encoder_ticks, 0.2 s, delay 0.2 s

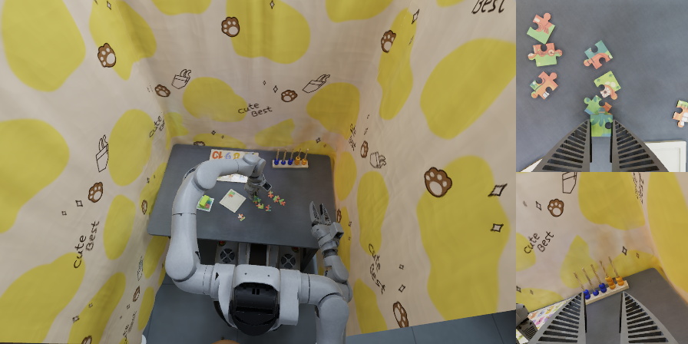R joints -141 -3 23 -153 44 -24 7, 426 -262 212, 97 16 -17, 7 -91 -41, 47. L joints -21 9 136 -75 -40 14 -54, 540 49 40, 0 1 -100, -84 55 0, 26. Camera -159 3 1384, 54 2 -84, 8 -100 2
444,2014,2307,303,2546,1778,2133,47,1806,2152,3592,1190,1590,2206,1434,26

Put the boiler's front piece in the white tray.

444,2014,2307,303,2546,1778,2133,47,1800,2204,3619,1218,1835,1822,1446,22
